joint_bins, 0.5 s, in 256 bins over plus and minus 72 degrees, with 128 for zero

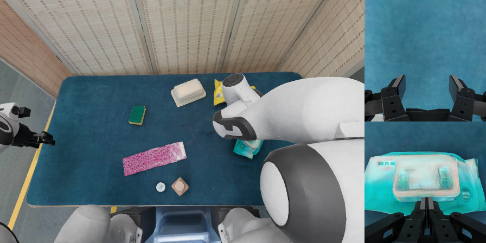R joints 13 9 -15 -144 -28 136 100, 393 -325 81, -24 -35 -90, -83 56 1, 1. L joints 66 -13 -29 -146 -9 134 -7, 346 512 208, -1 0 -100, 10 -100 0, 54. Camera 139 -45 864, 38 1 -93, -5 -100 -3

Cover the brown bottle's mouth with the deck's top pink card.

124 118 123 121 122 127 124 0 128 128 128 128 128 128 128 162
